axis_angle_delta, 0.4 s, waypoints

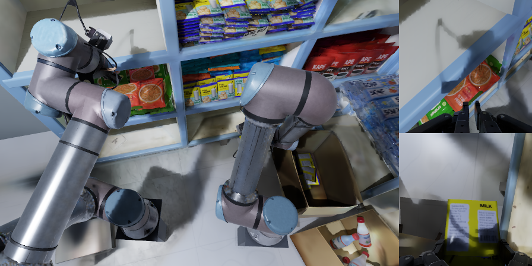R 452 -258 233, 7 -18 -98, 94 34 0, 82. L 375 316 751, 47 1 -88, -43 -87 -24, 12. Camera -155 -2 1346, 48 3 -87, 5 -100 0

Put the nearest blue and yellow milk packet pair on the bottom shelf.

right position: -1.0 4.6 -4.6; rotation: 0.42 0.43 -0.80 2.5; gripper: 7.0
left position: 0.0 0.0 0.0; rotation: -0.13 -0.10 0.99 0.1; gripper: 1.1
